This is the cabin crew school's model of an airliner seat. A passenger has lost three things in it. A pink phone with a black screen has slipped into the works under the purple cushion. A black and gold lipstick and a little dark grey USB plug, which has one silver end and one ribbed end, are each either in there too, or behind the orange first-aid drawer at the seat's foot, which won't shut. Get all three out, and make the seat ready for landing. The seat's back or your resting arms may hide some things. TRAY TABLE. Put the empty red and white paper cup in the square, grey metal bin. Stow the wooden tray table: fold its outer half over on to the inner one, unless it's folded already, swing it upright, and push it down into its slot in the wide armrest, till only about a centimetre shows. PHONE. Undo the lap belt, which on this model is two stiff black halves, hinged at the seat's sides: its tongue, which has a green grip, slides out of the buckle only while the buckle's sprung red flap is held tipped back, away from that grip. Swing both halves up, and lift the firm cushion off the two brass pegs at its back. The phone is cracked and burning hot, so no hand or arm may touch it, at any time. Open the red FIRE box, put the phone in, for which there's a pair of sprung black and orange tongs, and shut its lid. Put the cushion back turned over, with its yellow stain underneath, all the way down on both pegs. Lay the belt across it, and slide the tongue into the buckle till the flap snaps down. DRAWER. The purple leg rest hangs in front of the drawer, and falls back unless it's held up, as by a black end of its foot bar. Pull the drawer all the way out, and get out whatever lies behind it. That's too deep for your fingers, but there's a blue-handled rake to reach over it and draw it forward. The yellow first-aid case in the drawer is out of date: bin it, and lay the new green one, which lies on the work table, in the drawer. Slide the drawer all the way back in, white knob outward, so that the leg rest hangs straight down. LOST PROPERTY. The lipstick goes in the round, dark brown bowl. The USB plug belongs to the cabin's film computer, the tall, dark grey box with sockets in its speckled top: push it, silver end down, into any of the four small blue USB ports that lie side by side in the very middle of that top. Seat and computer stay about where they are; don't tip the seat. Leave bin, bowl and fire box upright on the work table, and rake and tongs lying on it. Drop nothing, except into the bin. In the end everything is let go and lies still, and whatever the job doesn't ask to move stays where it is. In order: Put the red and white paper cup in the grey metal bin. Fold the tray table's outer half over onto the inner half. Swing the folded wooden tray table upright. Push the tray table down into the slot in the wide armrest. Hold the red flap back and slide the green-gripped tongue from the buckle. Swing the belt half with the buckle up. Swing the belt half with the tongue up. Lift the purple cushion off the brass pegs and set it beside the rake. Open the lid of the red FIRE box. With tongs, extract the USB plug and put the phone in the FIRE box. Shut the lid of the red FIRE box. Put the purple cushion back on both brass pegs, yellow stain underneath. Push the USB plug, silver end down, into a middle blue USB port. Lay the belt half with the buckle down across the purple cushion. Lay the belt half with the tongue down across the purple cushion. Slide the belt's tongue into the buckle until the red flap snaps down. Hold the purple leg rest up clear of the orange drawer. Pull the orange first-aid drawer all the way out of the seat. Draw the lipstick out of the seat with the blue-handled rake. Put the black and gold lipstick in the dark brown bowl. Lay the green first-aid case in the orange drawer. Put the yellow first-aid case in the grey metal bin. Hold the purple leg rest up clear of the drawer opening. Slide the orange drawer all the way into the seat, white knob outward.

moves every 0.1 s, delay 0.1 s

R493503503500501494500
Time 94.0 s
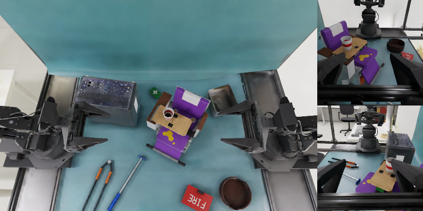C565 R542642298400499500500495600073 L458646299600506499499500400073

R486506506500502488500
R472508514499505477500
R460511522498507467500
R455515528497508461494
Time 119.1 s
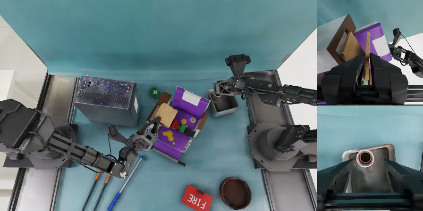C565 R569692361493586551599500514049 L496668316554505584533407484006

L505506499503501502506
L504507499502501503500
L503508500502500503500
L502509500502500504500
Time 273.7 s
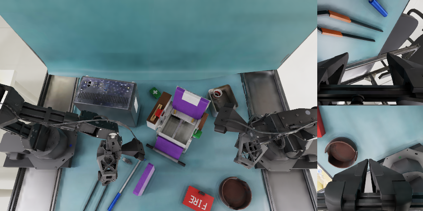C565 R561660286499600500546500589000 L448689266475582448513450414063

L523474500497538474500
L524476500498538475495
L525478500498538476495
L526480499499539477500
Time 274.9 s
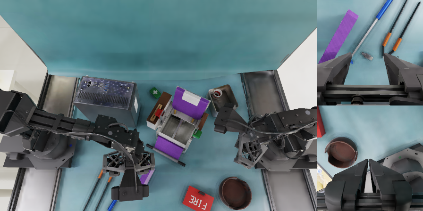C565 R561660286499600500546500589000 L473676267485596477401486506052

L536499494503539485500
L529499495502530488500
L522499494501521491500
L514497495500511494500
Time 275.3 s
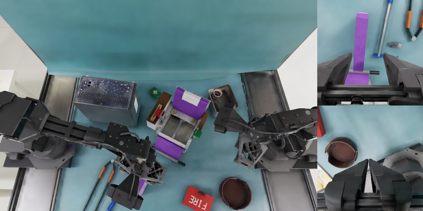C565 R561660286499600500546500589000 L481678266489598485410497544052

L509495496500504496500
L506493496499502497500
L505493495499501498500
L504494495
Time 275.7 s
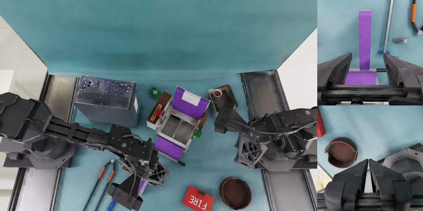C565 R561660286499600500546500589000 L483678266490598486411498546052

L504493495499501497500
L504494496
L504493496
L503493496
L503493496
L503493496
L503493496
L503493496
L503494496
L503494498
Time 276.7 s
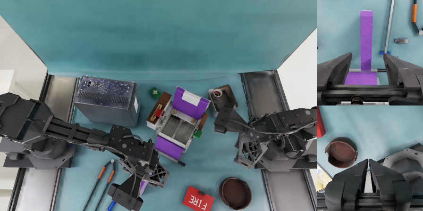C565 R561660286499600500546500589000 L483678265490598485412498547052

L502495498
L501496499
L501497499
L501496499
L501497499
L501497499
L501497499
L501497499
L501497499
L501497499
L500502498
L499508497
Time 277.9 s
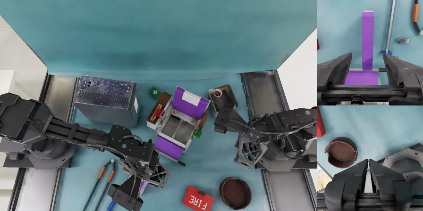C565 R561660286499600500546500589000 L484677265491599485412499547052

L498517496500501500500
L495525495
L494526496
L495526497
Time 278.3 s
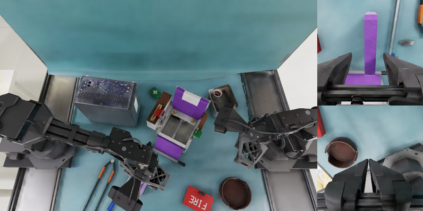C565 R561660286499600500546500589000 L484682263493599485412501548052

L495520498
L496516499
L496511500
L496509500
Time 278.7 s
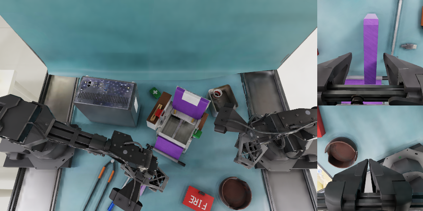C565 R561660286499600500546500589000 L483686263493599485412501547052

L496507500
L496507500
L496506500
L496506500
L496506500
L496506500
L497506501
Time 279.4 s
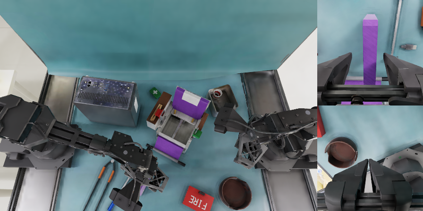C565 R561660286499600500546500589000 L483687263492599485412500548052

L498503501
hold
L500501500500501500460
L500501500500501500460
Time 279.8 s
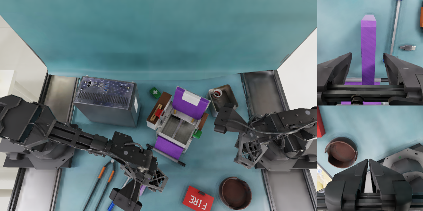C565 R561660286499600500546500589000 L483688263492599485412500548037

L500501500500500500462
L500501500500500500480
L499501500500500501481
L499501500500500501481
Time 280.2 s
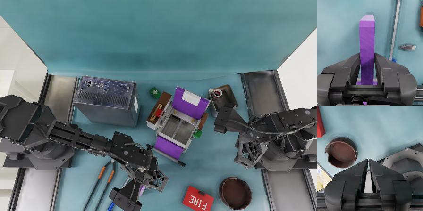C565 R561660286499600500546500589000 L483688263492599485412500548020

L500495500
L500490500
L501478500502498499490
L504468500504495497490
L507467502512488493490
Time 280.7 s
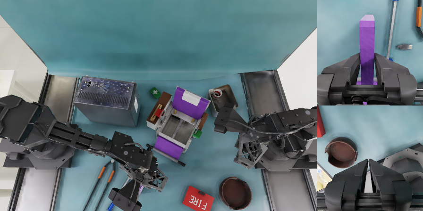C565 R561660286499600500546500589000 L482685263490599488412497546020

L510469504518481489490
L512474507522474484490
L514476510523470480490
L514478513522468477490
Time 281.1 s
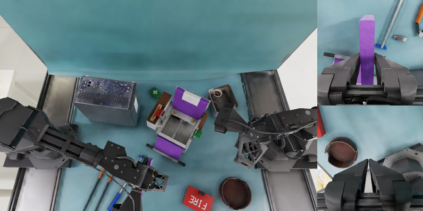C565 R561660286499600500546500589000 L484679265503599513401501516020

L515479514521468475490
L514480514520470471490
L512483514520472469490
L512485510519476466490
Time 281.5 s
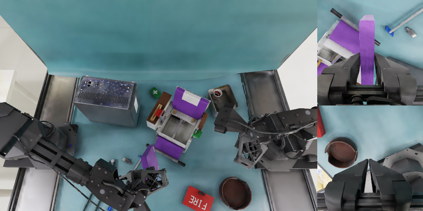C565 R561660286499600500546500589000 L488675269522588542407532480020

L513485508519479464490
L513486506518484461490
L513486504517487459490
L513487506515490457490
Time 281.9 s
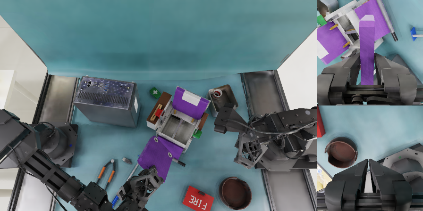C565 R561660286499600500546500589000 L492671271544562565439574471020

L514487509513492456490
L512488513510494464490
L509491515507496472490
L505493511504498484490
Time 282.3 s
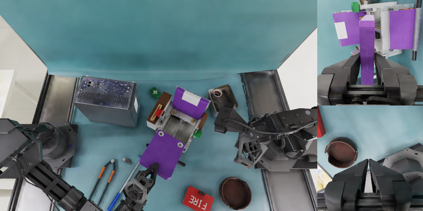C565 R561660286499600500546500589000 L495669274558532575480595475020

L504494507503499492490
L503494504502500496490
L502494504501500497490
L503495504501500497490
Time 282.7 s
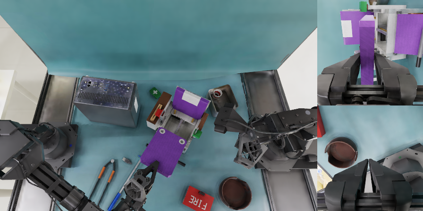C565 R561660286499600500546500589000 L496669275560529575484596477020

L503494504501500497490
L503494504501500497490
L503494504501499497490
L503493504501499496490
L503494504501499497490
L503494504501500497490
L503494503501500497490
L503494503500499496490
L503494503500499496490
L503494504501499497490
L503493503501500497490
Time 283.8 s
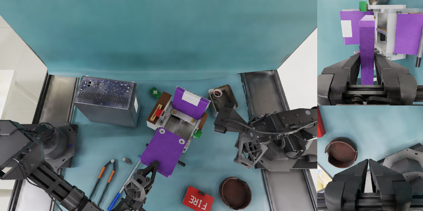C565 R561660286499600500546500589000 L496669275560528575484596477020

L503494504501500497490
L503493503501500497490
L503494503501500497490
L503494503501500497490
L503494503501500497490
L503494503501500497490
L503494504501499497490
L502495504
L502496503
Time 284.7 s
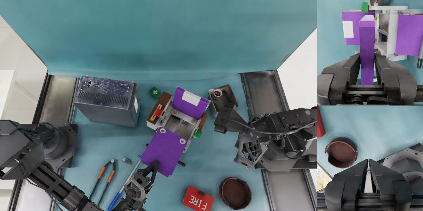C565 R561660286499600500546500589000 L496668275560527575485596477020

L501497502
L501497502
L502496502
L502498503501500497490
L503499505502500497490
L504502509504501495490
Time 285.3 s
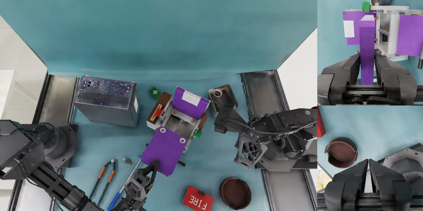C565 R561660286499600500546500589000 L496668275561526575487597478020

L505505512506501494490
L508508519508501494490
L512509524509501495490
L514511529509500495490
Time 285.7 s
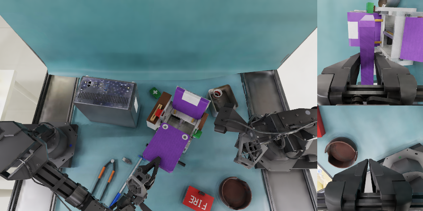C565 R561660286499600500546500589000 L499670280563515576493599486020

L515511531509500495490
L515512531508500496490
L515512530508500496490
L514510529508500496490
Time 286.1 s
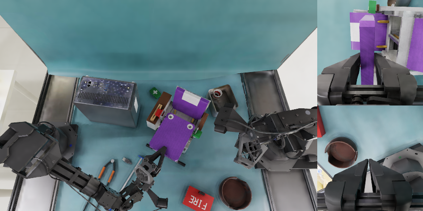C565 R561660286499600500546500589000 L504674290564505577498600495020

L513510527508500496490
L509506521506499497490
L506504514504499498490
L503501506502500498490
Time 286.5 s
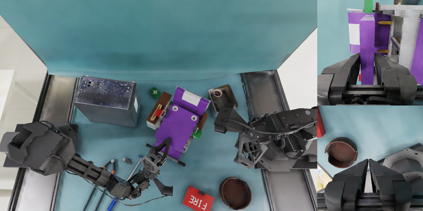C565 R561660286499600500546500589000 L508678298564498577501600503020

L502500503
L501499502
L500499502
L500498502
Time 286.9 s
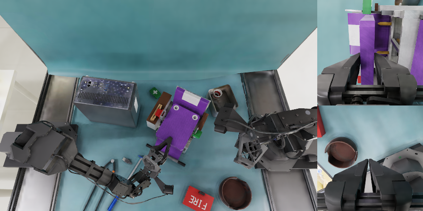C565 R561660286499600500546500589000 L508678298564497577501600503020

L500498502
L500498502
L500498502
L500498502
L500499502
L500499502
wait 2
